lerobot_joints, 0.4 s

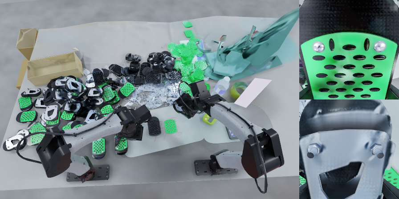R joints 19 78 50 -33 -19 69, 286 -151 109, 33 45 -83, -61 -57 -55, 65. L joints -56 88 63 -64 -2 -47, 151 93 91, 4 0 -100, -15 -99 -1, 65. Camera -103 11 924, 47 -1 -88, -4 -100 -1
{"right_j1.pos": 19.4, "right_j2.pos": 77.7, "right_j3.pos": 49.6, "right_j4.pos": -32.6, "right_j5.pos": -18.6, "right_j6.pos": 69.5, "right_grip.pos": 66, "left_j1.pos": -56.2, "left_j2.pos": 88.1, "left_j3.pos": 63.2, "left_j4.pos": -63.9, "left_j5.pos": -1.8, "left_j6.pos": -47.5, "left_grip.pos": 66}

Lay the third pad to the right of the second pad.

{"right_j1.pos": 20.3, "right_j2.pos": 73.2, "right_j3.pos": 41.2, "right_j4.pos": -11.4, "right_j5.pos": -27.8, "right_j6.pos": 72.7, "right_grip.pos": 53, "left_j1.pos": -67.9, "left_j2.pos": 93.0, "left_j3.pos": 65.7, "left_j4.pos": -62.9, "left_j5.pos": 0.5, "left_j6.pos": -70.3, "left_grip.pos": 53}
